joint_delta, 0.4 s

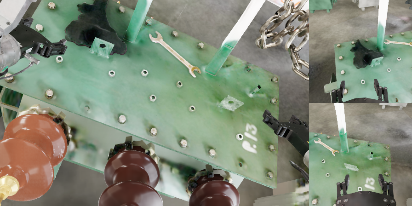R joints -7 21 -4 -125 32 60 -14, 458 -226 162, 80 12 -59, 16 -99 1, 70. L joints 4 15 -25 -116 14 55 -53, 463 335 149, 79 -21 -58, -26 -97 0, 70. Camera 93 223 698, 47 -22 -86, 18 -92 34

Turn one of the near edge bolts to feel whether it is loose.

R527498449506495535496462
